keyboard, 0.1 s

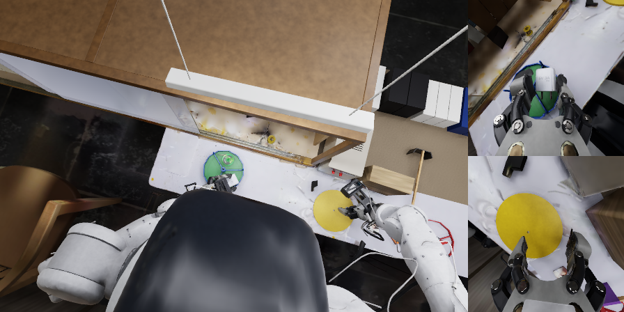R 440 1006 -7, -27 93 23, 83 11 55, 80. L -14 957 72, 73 47 49, 42 26 -87, 42. Camera 1027, 0 98 18, 100 0 0

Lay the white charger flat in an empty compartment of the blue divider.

L> f6 w2 x42
